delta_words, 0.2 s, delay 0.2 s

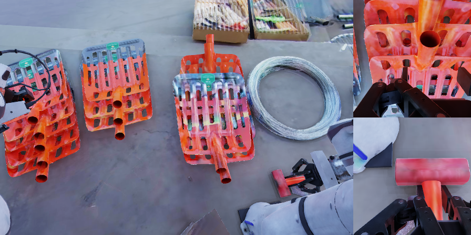R 445 910 145, -60 79 -14, -17 4 98, 28. L -564 728 378, -11 97 21, -88 0 -48, 70. Camera 940, 0 91 42, 100 0 0

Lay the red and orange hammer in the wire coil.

R left 13 up 77 away 25 tipaway 2 tipleft 2 close 28 L right 0 open 1
